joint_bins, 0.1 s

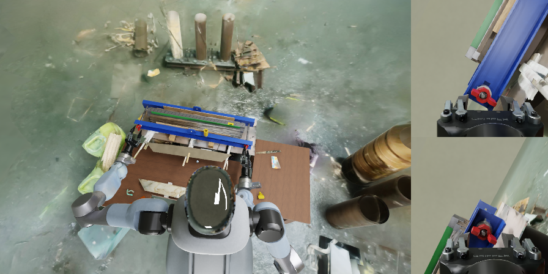R joints -85 66 8 110 76 35 2, 454 -212 583, 100 -8 0, -3 -46 -89, 55. L joints 49 -22 17 -71 0 -29 -35, 579 483 587, 98 -21 1, -9 -45 -89, 56. Camera -101 0 1794, 46 3 -88, 4 -100 -2

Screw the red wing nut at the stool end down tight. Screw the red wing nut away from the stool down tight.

127 131 130 128 85 117 149 138 128 128 127 129 87 111 155 138
